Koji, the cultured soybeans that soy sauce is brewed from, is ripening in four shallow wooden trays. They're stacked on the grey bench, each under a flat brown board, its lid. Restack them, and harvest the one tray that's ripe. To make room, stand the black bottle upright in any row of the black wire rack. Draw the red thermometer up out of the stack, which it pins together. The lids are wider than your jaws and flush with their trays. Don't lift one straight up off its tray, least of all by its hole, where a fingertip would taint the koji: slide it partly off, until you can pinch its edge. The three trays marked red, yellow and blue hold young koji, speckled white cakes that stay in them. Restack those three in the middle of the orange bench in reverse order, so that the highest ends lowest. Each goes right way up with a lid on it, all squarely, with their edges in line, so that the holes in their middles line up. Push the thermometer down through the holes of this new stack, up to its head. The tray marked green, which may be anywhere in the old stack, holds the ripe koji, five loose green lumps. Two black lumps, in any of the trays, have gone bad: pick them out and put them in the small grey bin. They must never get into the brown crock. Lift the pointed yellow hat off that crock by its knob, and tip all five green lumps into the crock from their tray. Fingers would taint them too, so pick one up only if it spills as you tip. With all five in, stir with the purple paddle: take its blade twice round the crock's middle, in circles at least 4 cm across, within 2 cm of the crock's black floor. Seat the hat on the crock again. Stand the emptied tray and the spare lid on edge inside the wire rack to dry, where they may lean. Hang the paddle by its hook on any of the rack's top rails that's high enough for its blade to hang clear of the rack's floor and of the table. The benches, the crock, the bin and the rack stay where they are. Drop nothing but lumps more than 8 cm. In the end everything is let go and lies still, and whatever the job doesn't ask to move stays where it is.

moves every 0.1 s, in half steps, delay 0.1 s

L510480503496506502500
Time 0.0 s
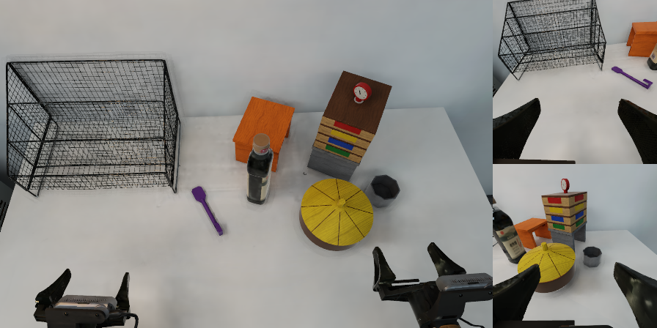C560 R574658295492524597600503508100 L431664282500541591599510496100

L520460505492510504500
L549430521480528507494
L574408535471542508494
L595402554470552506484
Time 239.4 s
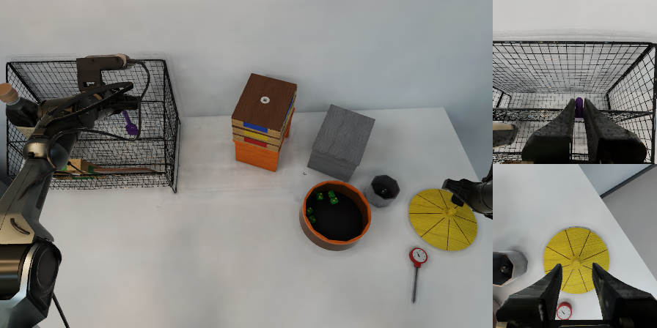C560 R620673324517593533589500454040 L428646375498567574600500503010

L502502500500500502522
L502502502500500502522
L500502500500500502515
hold
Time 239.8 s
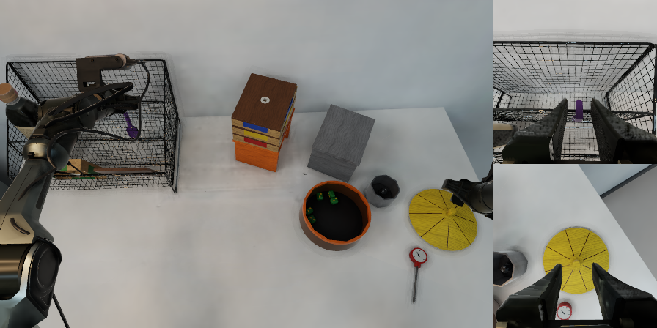C560 R620673324517593533589500454040 L427646375498567574600500503029

hold
hold
hold
hold
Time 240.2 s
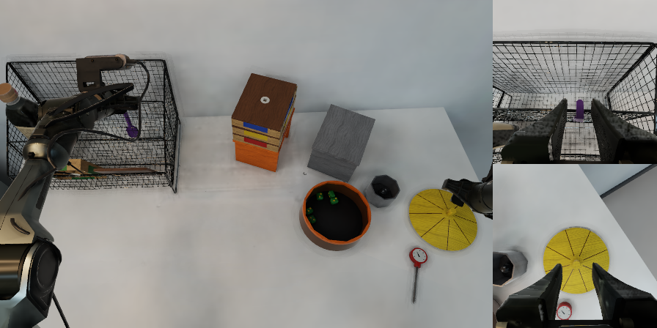C560 R620673324517593533589500454040 L427646375498567574600500503030

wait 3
R498508502 L503476490502500498500
R498514502 L503454478506502498500
R498534502 L507438454506504500500
R498550502 L510428436506506500500
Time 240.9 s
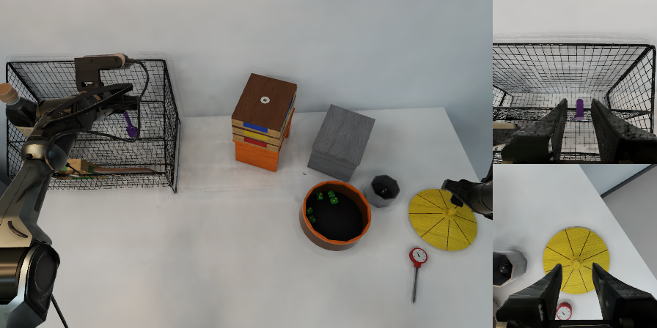C560 R620674324517593533589500454040 L427643373498566575600500503030

R498560504 L531460414496520498500
R498560504 L550496397488532495500
R498552504 L569522392486544495500
R498546504 L579530393488548493500
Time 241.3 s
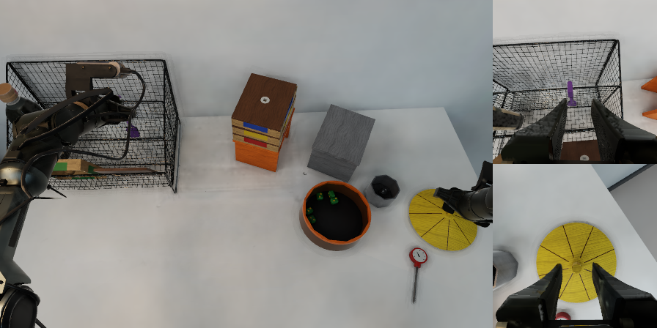C560 R620683324517593532589500453040 L432637360507567574600500491030

R500528504 L582520397497550490500
R500514504 L584512401505550488500
R498504504 L582498407513548487500
L582490411519546485500
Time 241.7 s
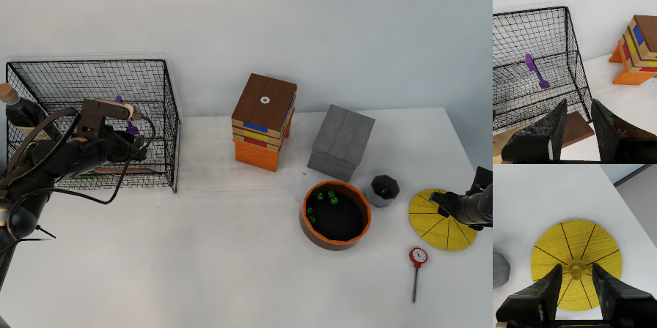C560 R620687324517593532588500453040 L445642343529568568594495465030

L575480416527542486500
L571472420535540484500
L561468428541534484500
L554466433545528485500
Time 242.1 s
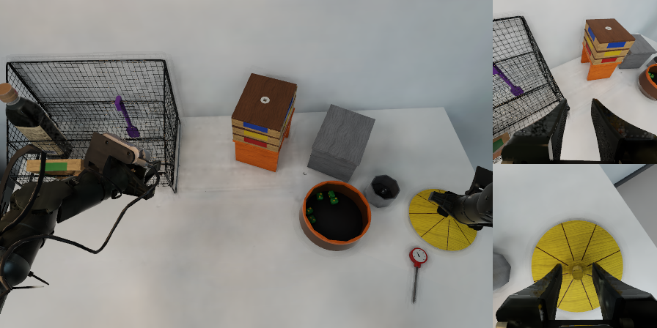C560 R619688324517593533588500453040 L455641329548556568584495445030

L537470458533518490500
L521474481518510493500
L510480495508504495500
L508484495504504494500
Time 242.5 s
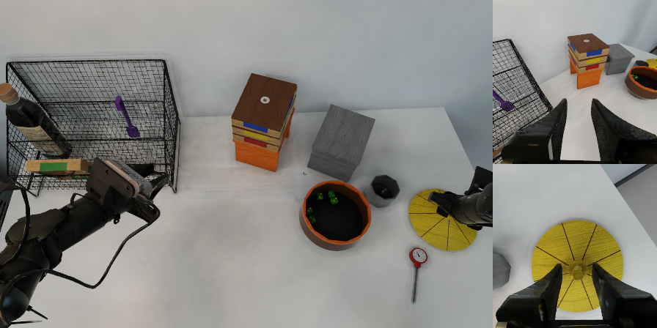C560 R619688324517593533588500453040 L460639323555544571579501438030

L510484495504504494500
L510486495504504494500
L508488495504504496500
L506494496
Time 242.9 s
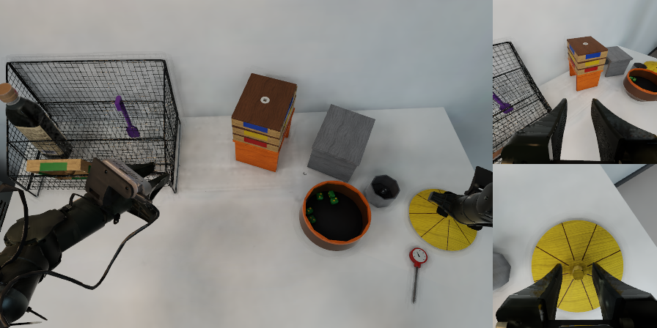C560 R619688324517593533588500453040 L460638323556542571578501438030

L502496498
hold
hold
hold
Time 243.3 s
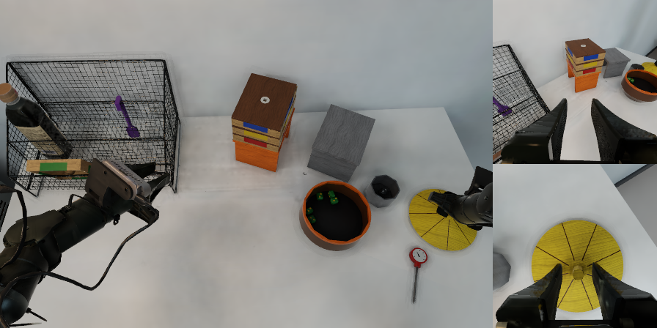C560 R619688324517593533588500453040 L461637322557541571578501437030

R500500500498500500460
R500500500498500500460
R500500500500500500476
R500498500500500500488
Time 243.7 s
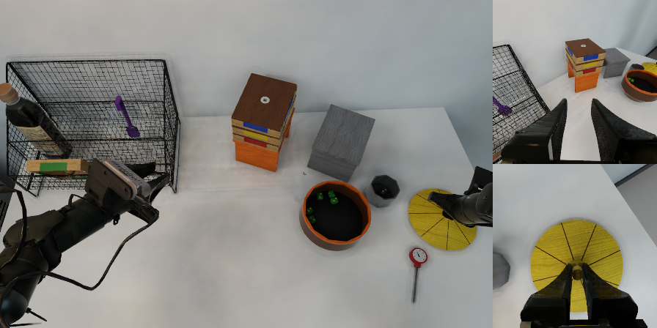C560 R619688324518593532589500453014 L461637322557541571578501437030

R500498500500500500487
R500500500500502502487
hold
R500500500
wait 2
R502474504502500498490
R504448508504500496490
R504408506506500496490
R504372508508500496490
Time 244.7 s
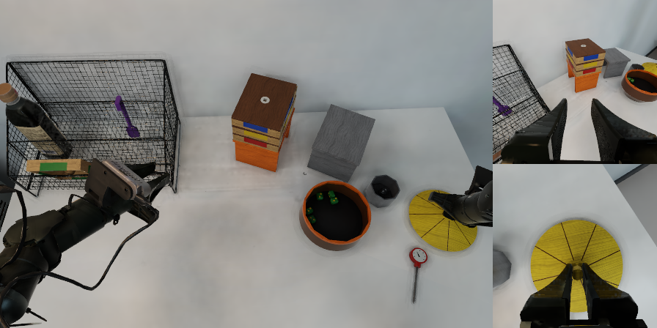C560 R619686323516594530588499453014 L461637322557541571578501437030

R469366512510486493490
R433376512510472493490
R394412501506458492490
R374438494504452494490
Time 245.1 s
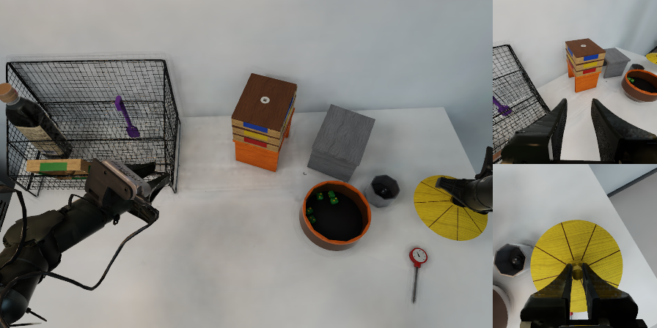C560 R612668324515593533592499461014 L461637322557541571578501437030

R364454492506452496490
R360464489506452498490
R360470489506452498490
R360474489506452500490
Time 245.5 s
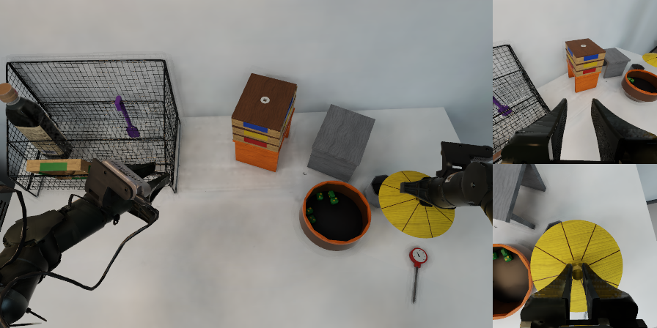C560 R586662323504593536600499493014 L461637322557541571578501437030

R360476493504452500490
R360476499504452500490
R364478504504454500490
R365480508504456500490
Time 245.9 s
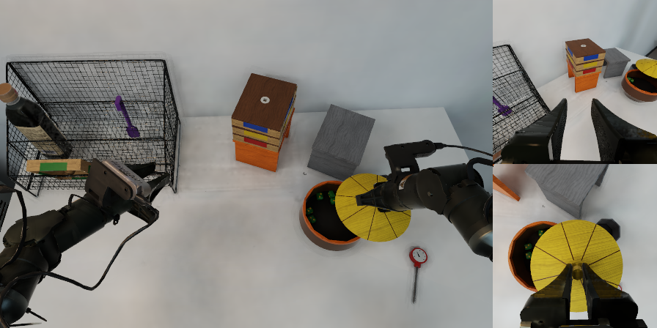C560 R565661321494594535598500518014 L461637322557541571578501437030

R409514506504470500490
R454542505504484500490
R488534507504494500490
R495516510506498500490
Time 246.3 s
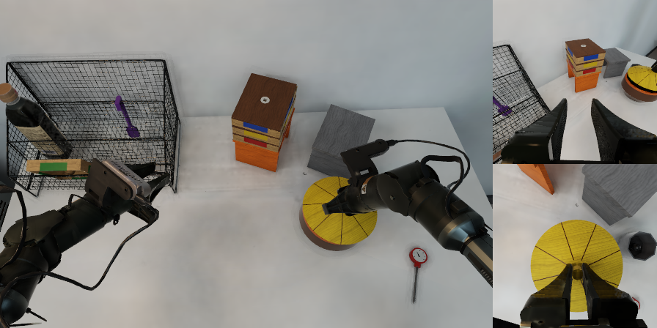C560 R550666320488594531594501534014 L461637322557541571578501437030

R497496512508500500490
R497490514508500500490
R499492512508500500490
R499492512508498500490
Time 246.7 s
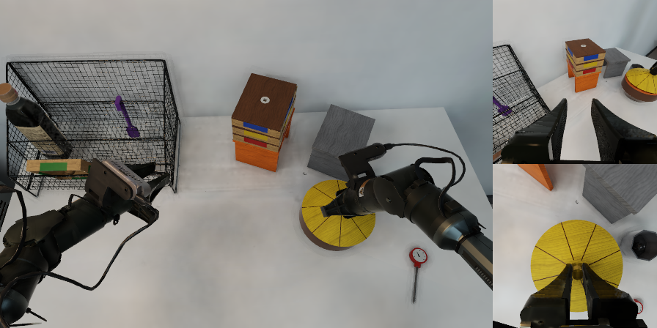C560 R550666320488594531594501534014 L461637322557541571578501437030

R499492510506500500490
R500494506
R500496502
R500496502
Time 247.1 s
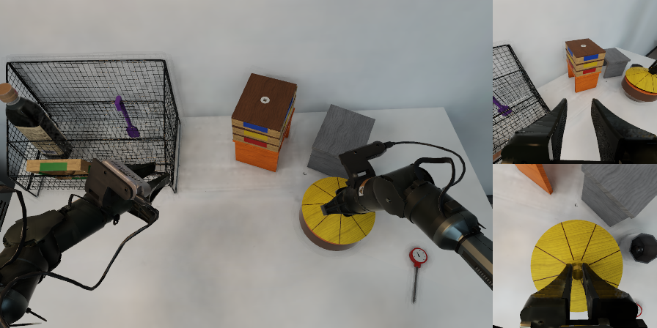C560 R550666321488594533594500534014 L461637322557541571578501437030

R500496502
R500496502
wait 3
R500504500
R502510502
R502516502502500502490
R504522498
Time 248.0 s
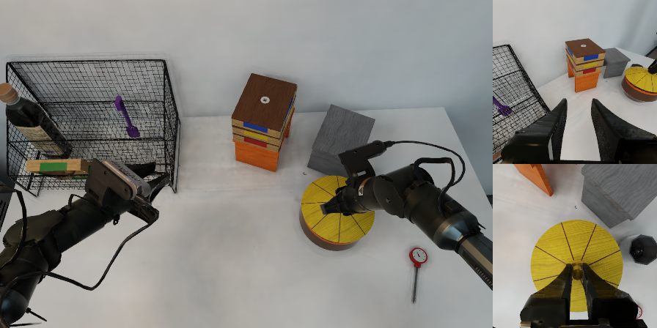C560 R550666322488593534594500534014 L461637322557541571578501437030

R502520496
R502514496
R502510496
R502510496
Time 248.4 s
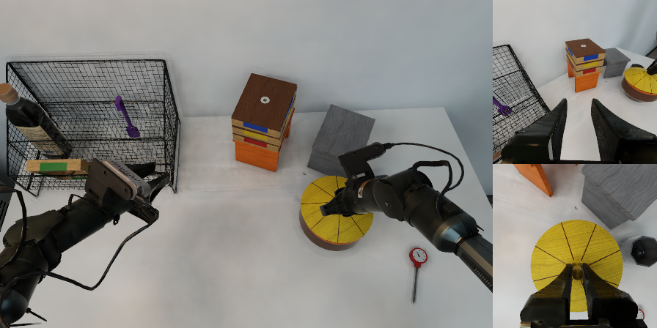C560 R550667322487593535594500534014 L461637322557541571578501437030

R502510496
R502510496
R502508496
R500506498
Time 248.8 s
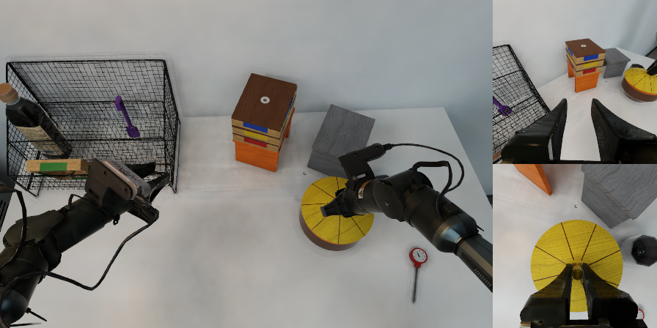C560 R550668322488593535594500534014 L461637322557541571578501437030

hold
hold
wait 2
R500500500500502500527
R500500500500502500527
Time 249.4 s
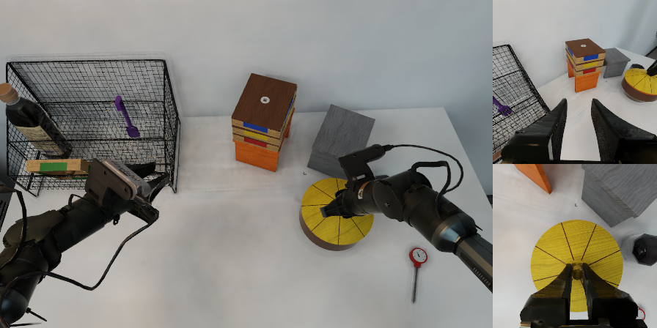C560 R550668322488593534594500534017 L461637322557541571578501437030

R500500500500502500520
hold
hold
hold
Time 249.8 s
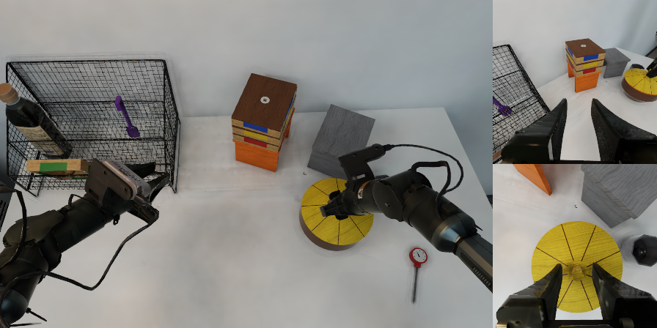C560 R550668322487593535594500534040 L461637322557541571578501437030

hold
hold
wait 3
R500480500502498500500
R500462502504498500500
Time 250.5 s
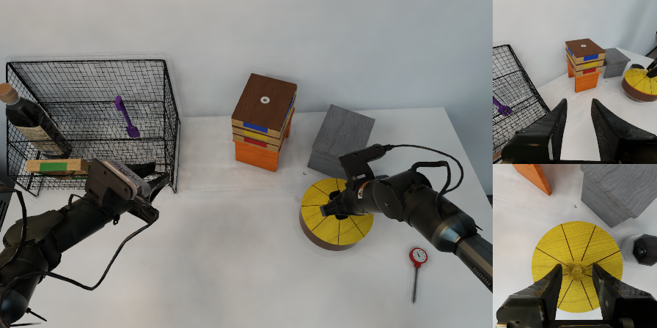C560 R550668322487593535594500533040 L461637322557541571578501437030

R506436496504500500500
R515416491502502500500
R556452467492516498515
R595496446480526493515
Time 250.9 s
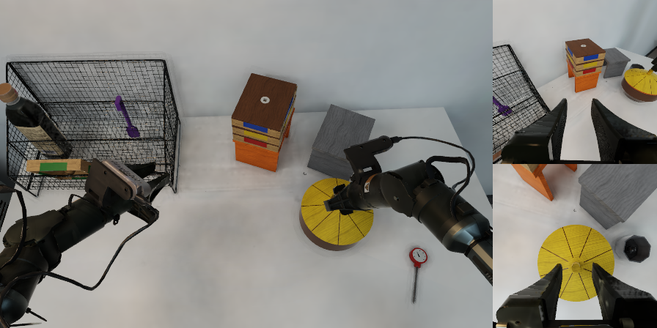C560 R552660321488593535595500532044 L461637322557541571578501437030

R618538445466538492507
R623560449458542493500
R619566461454544495500
R612572469452544499500
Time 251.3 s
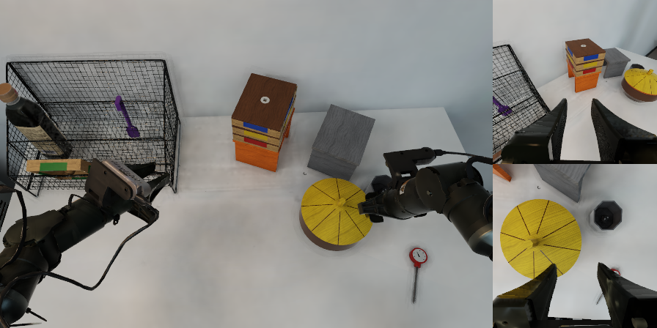C560 R571663314499598521599499510054 L461637322557541571578501437030

R605576462452546503500
R601576456451546507500
R590578441451544511500
R579580429451544515500
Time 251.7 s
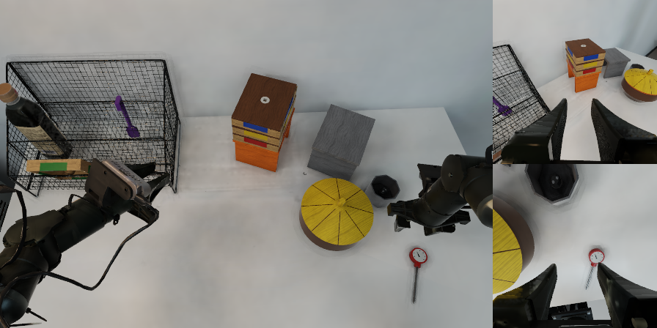C560 R590676308501600494599498483054 L461637322557541571578501437030

R549580447467530512500
R524582467481516509500
R507556486492506505500
R500530496
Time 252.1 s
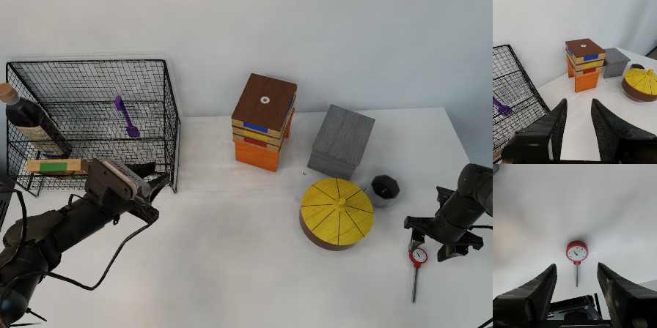C560 R598689300493597476594499467054 L461637322557541571578501437030

R498512498
R496506494
R496506494
R496506494
R496504496
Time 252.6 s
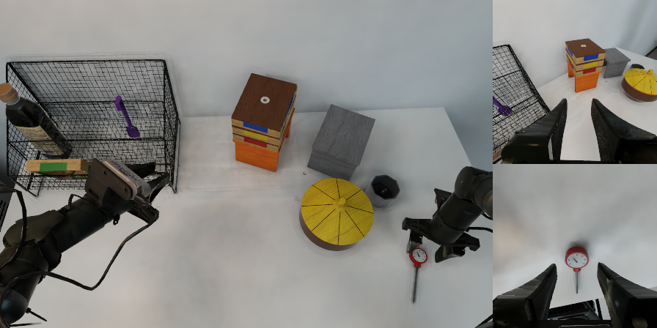C560 R599691300493597476594499467054 L461637322557541571578501437030

R498504498
hold
hold
hold
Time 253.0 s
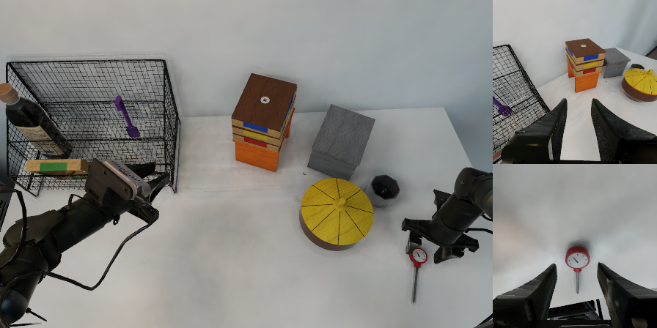C560 R598691300492597476594500467054 L461637322557541571578501437030

hold
R500510500
R500522500
R500530502
R502532502
R502520502
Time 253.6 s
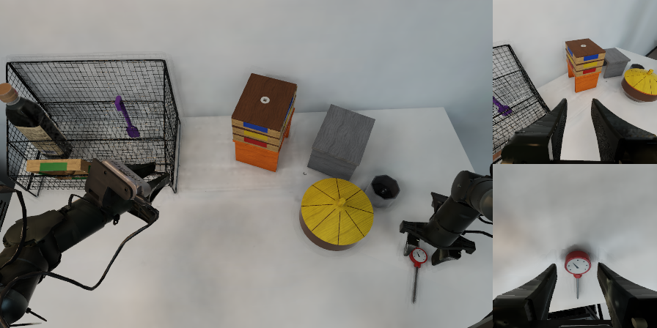C560 R598695300492597475594500467054 L461637322557541571578501437030

R500510502
hold
hold
hold
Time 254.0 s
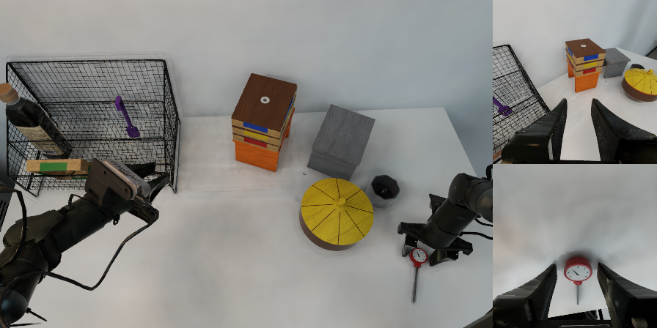C560 R598697300492597476594500467054 L461637322557541571578501437030

R500500500500498500460
R500500500500498500460
R500500500500500500461
R500500500500500500466
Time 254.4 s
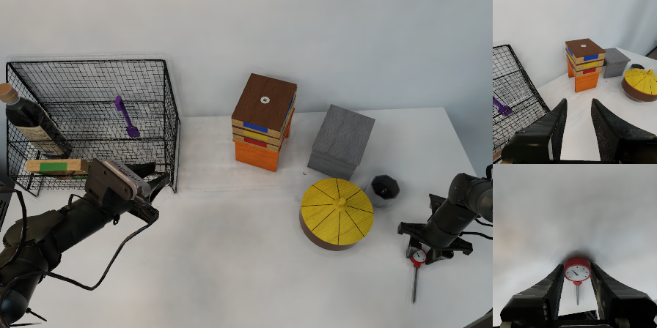C560 R598697300492597476594500467035 L461637322557541571578501437030

R500500500500500498466
R500500500500500500466
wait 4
R502476504502500498490
R504452508506500496490
R494420530516494495490
R487394553526490494490
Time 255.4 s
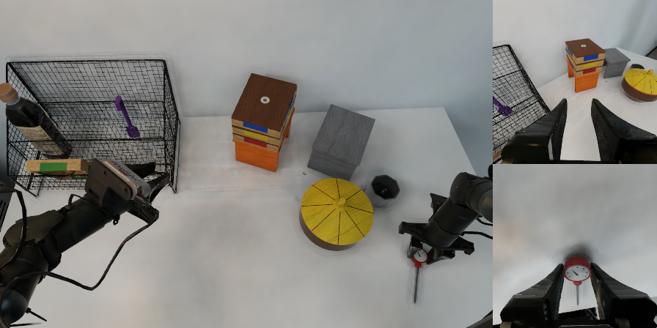C560 R598694300492597477594500467035 L461637322557541571578501437030

R470394590547484493490
R457402616559480492490
R446406627567476492490
R442402633571474492490
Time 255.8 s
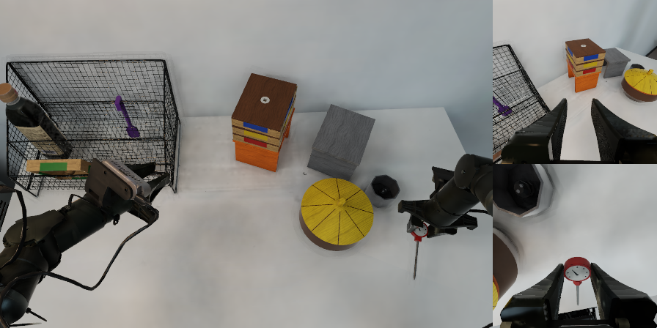C560 R592678316498600503597503478035 L461637322557541571578501437030

R438392628573474492490
R436384622570474494490
R433378614570476494490
R429372610568476496490
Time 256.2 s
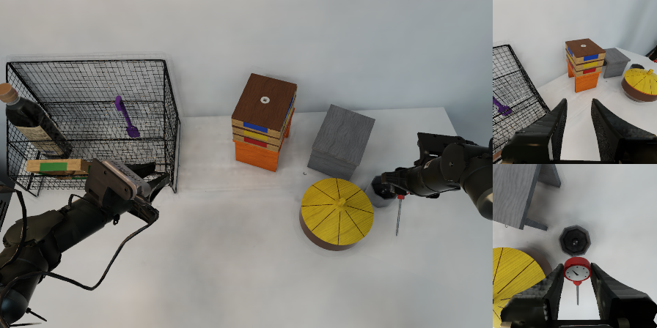C560 R584666332499594534600504492035 L461637322557541571578501437030

R424366602568476496490
R422362595566474496490
R416370591564474498490
R413376587560476500490
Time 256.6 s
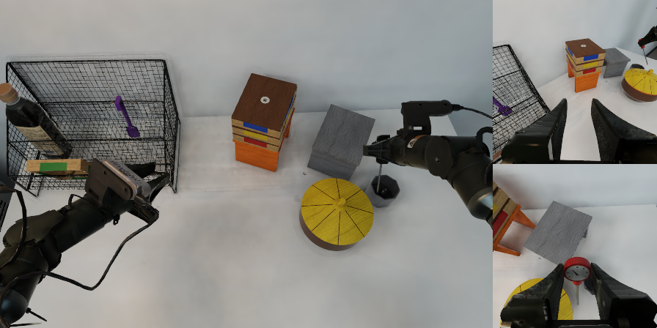C560 R571650348493578562600503507035 L461637322557541571578501437030

R403376578560476502490
R399376574560476504490
R392380566560476508490
R386382559558476510490
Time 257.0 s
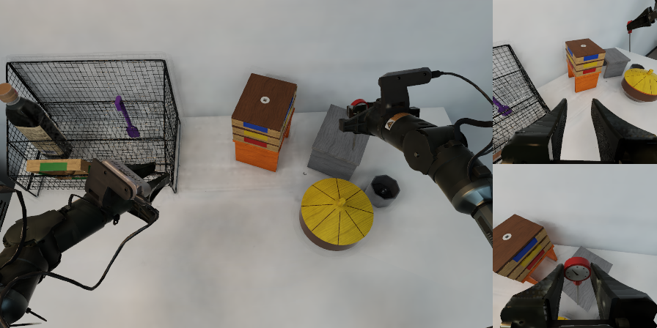C560 R555634361482556581598500522035 L461637322557541571578501437030

R377386551557476514490
R371390542555476515490
R366398532553476519490
R362404524551478523490
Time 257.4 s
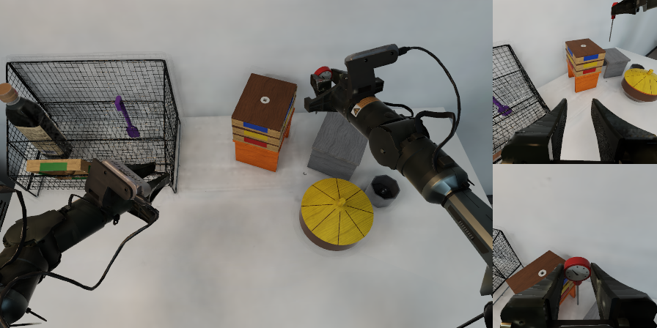C560 R534621369467531589594499535035 L461637322557541571578501437030

R381434515541482521490
R403462510529486518490
R443498507513492511490
R474524506502496504490
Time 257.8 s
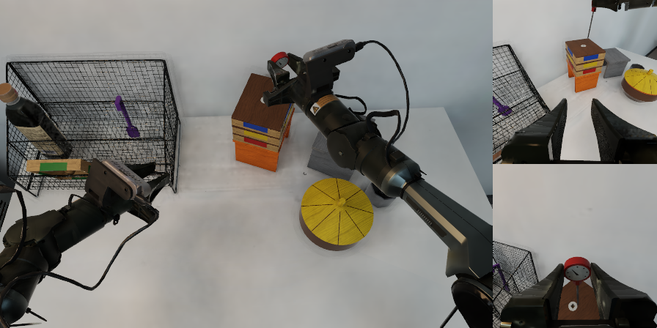C560 R514616372455512588589500545035 L461637322557541571578501437030

R492512505
R498498502
R500486500
R500482500506500500490
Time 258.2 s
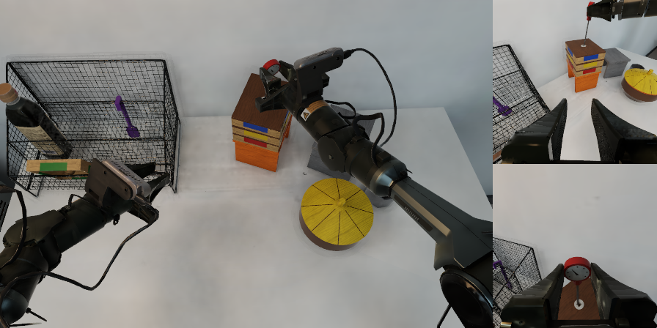C560 R512621372454514588589502546035 L461637322557541571578501437030

R500480500506500500490
R500480500506500500490
R500482500506500502490
R500482500
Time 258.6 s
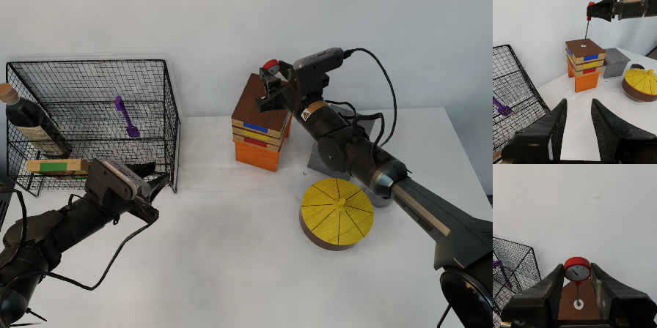C560 R512621372454513588589502546035 L461637322557541571578501437030

R500486500
R500490500
R500492500
R500492500
R500494500
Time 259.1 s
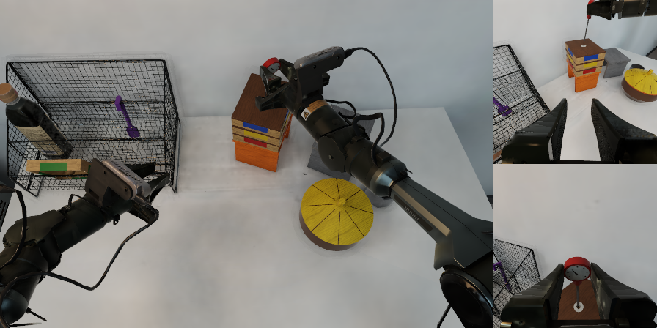C560 R512620372454512588589502546035 L461637322557541571578501437030

R500496498
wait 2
R502496498502502498490
R504496498
R504498498
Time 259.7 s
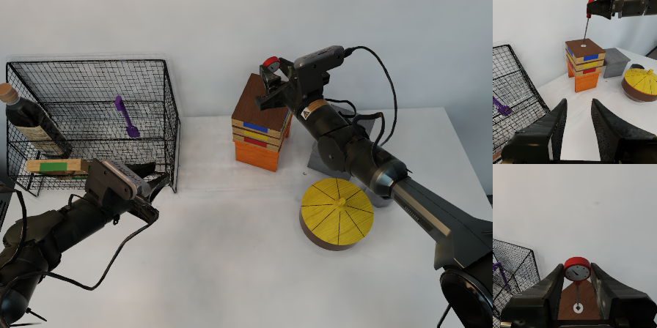C560 R512619373454511588589500546035 L461637322557541571578501437030

R504500498
hold
R502504498
R502504498
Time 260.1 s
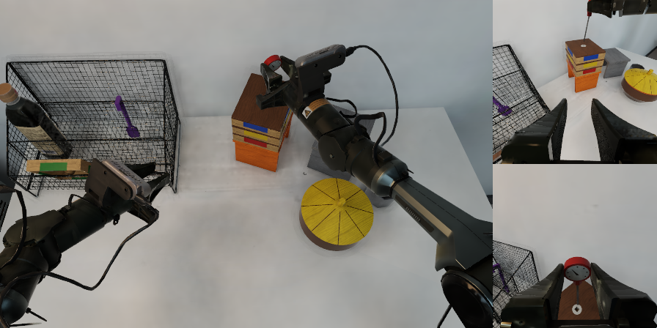C560 R512618373454510588589500546035 L461637322557541571578501437030

R502506500
R502506500
R500504500
hold
hold
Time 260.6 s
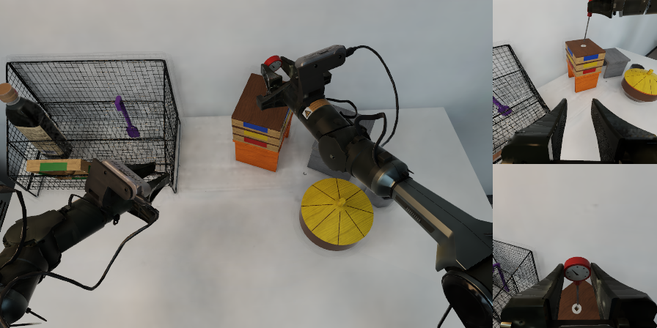C560 R512618372455511588589500546035 L461637322557541571578501437030

hold
R500502500
R498502498
hold
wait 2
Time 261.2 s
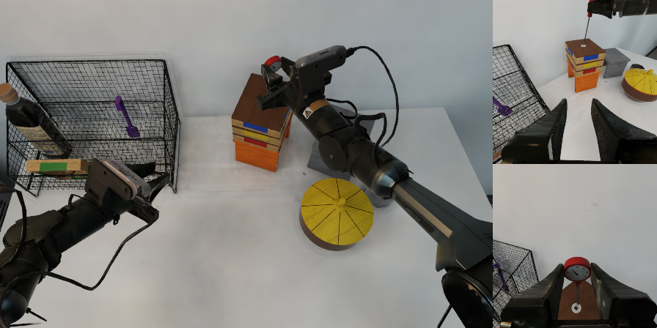C560 R513619372455511589589500545035 L461637322557541571578501437030

hold
R498500500498498502490
hold
hold
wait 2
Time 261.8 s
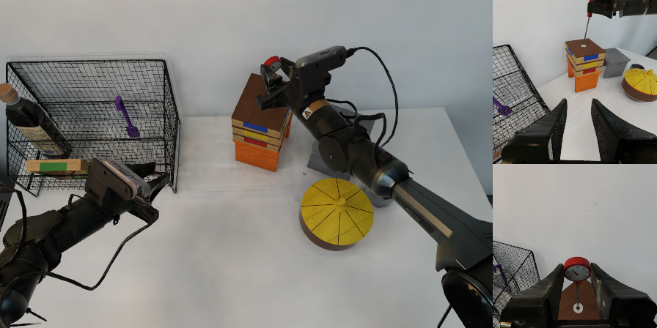C560 R512619372454511588589502546035 L461637322557541571578501437030

hold
hold
hold
hold
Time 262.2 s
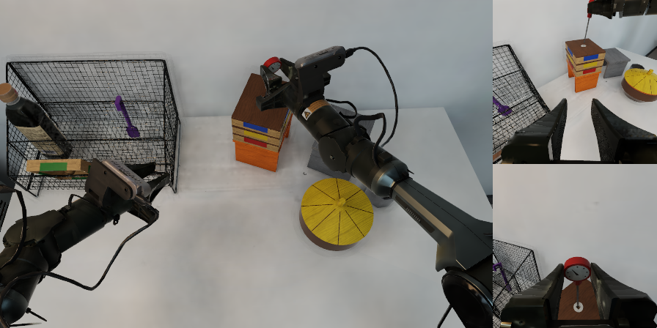C560 R512619372454512588589502546035 L461637322557541571578501437030

hold
hold
R502498502
R506500502502502498490
R504500502
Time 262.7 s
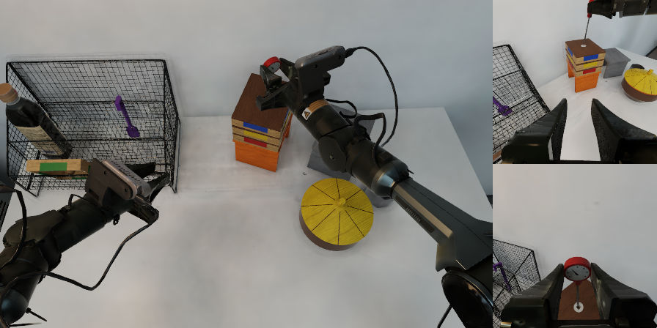C560 R512619372454512588589501546035 L461637322557541571578501437030

R504500502
R504500502
hold
hold
